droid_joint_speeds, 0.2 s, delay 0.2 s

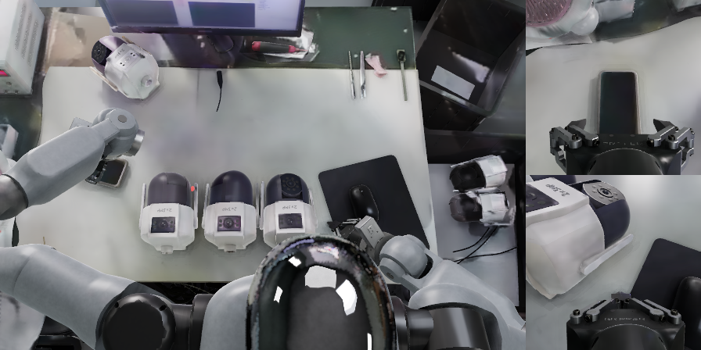R joints -86 34 -5 124 33 -35 7, 283 -124 11, 45 41 -79, 67 -74 0, 0. L joints 156 22 -84 -99 -162 -29 -64, 431 483 76, 12 42 -90, 96 -27 0, 102. Camera -15 49 1288, 32 0 -95, 1 -100 0

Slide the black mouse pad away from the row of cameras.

[0.16, -0.07, -0.19, -0.02, 0.11, 0.05, 0.10, 1.00, 0.00, 0.00, 0.00, 0.00, 0.00, 0.00, 0.00, 0.00]
